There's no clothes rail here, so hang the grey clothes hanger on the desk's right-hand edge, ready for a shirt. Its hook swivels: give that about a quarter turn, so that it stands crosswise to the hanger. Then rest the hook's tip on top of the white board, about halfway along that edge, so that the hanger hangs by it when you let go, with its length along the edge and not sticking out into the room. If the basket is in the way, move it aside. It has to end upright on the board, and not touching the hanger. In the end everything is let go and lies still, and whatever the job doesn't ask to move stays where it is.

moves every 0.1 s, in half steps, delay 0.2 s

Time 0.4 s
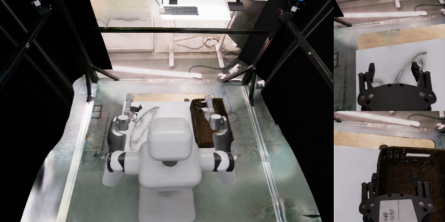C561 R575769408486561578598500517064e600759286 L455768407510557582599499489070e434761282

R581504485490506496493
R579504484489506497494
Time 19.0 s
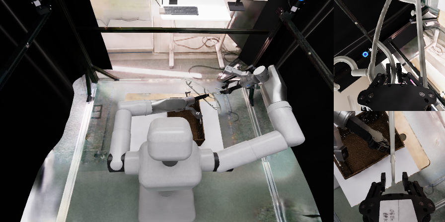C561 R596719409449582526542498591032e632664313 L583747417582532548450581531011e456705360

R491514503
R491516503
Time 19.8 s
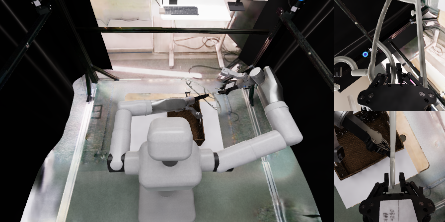C561 R594723411450583525540496592013e633667315 L583747417582532548450581531011e456705360

R499502499499500501495
R499502499500500500495
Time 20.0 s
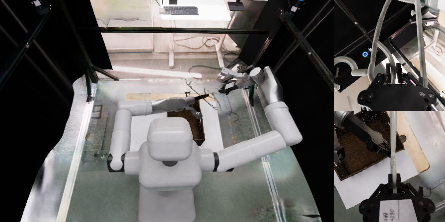C561 R594723411449582525540496592006e633667315 L583747417582532548450581531011e456705360

R499502499523464489495
R499502499545426478495
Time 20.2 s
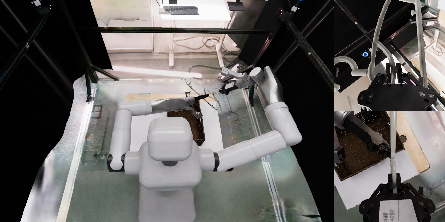C561 R594723411449582525540496592006e633667315 L583747417582532548450581531011e456705360

R501502499552414473495
R501502499551414475495
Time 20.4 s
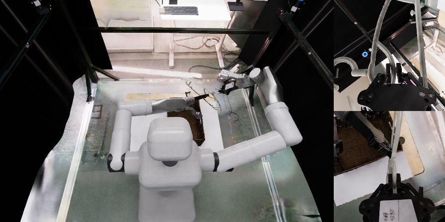C561 R594723411449582526521483596006e633668314 L583747417582532548450581531011e456705360

R499502499551416475495
R499502499552416473495
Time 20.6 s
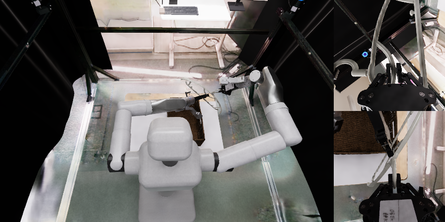C561 R594723411449582525488464592006e634669315 L583747417582532548450581531011e456705360

R499500499554414475495
R500500500552414476495
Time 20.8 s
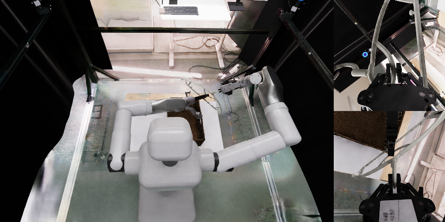C561 R594723411449582525457450575006e634670315 L583747417582532548450581531011e456705360

R499502499528452486495
R497502500506488497495
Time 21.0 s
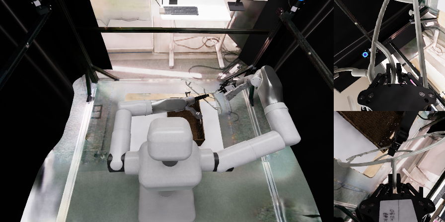C561 R594723411449582526431444546006e634671316 L583747416582532548450581531011e456705360

hold
hold
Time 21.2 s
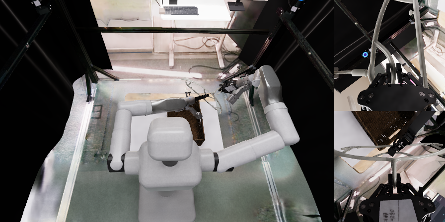C561 R594723411449582526424443532006e634672316 L583747416582532548450581531011e456705360

hold
hold
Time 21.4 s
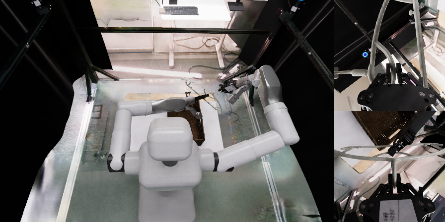C561 R594723411449582525424443532006e634672316 L583747416582532548450581531011e456705360

L500500500500500500517
L500500500500500500517
L500500500500500500514
hold
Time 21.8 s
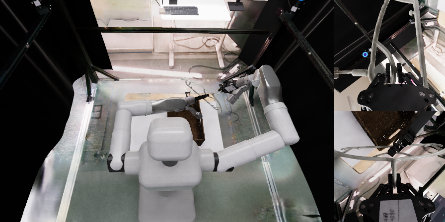C561 R594724411449582525424443532006e634672316 L583747417582532548450581531018e456705360

hold
hold
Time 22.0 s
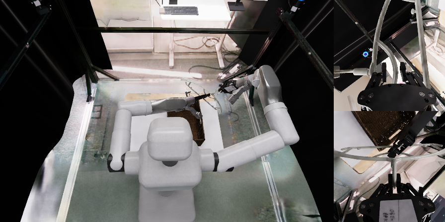C561 R594724411449582525424443532006e634672317 L583746417582532548450581531026e456705360

hold
L477494486
R501498499 L454484473
R520518492499510499495 L442478470501500501508
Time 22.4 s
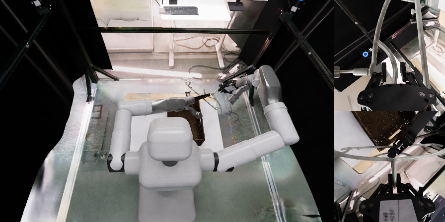C561 R594724411449582525424443532006e634672317 L583746416582532548450581531026e455705360

R540536483494520497495 L444478471501500501508
R552550476492524497495 L455482474500502500518
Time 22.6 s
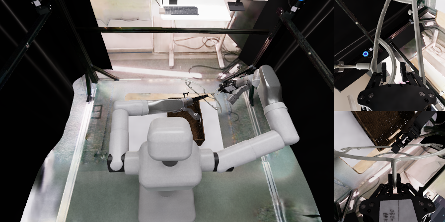C561 R594724410450583526424444533006e635673315 L576744412581532548450581531028e448703360

R551548478492524497495 L461484480500500500514
R548546478492524497495 L468488484500500500509
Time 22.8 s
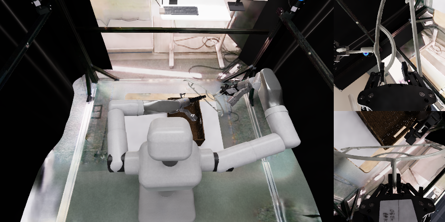C561 R600729408453584528427446542006e637675312 L572742410582532548450581531037e443701359

R550548479489524497495 L476490487500500500506
R551550481489524497495 L482492490500500500505
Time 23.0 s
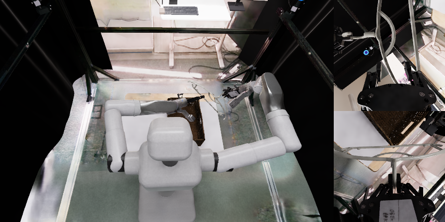C561 R603733407456585529429448547006e638677310 L569741408582532548450581531045e440700358

R548548483489522497495 L486494491
R548548483487522496495 L492496497
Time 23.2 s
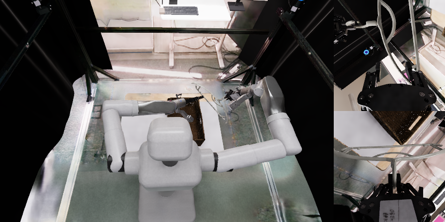C561 R608738405460587529433450555006e639680307 L567741407582532548450581531048e438700358

R552552485486522494495 L496500501
R550552485487522496495
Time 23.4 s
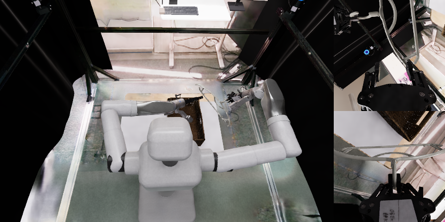C561 R613742403463588529437453562006e639681306 L566740406582532548450581531050e437699357

R550552485484522496495
R554554483484524496495
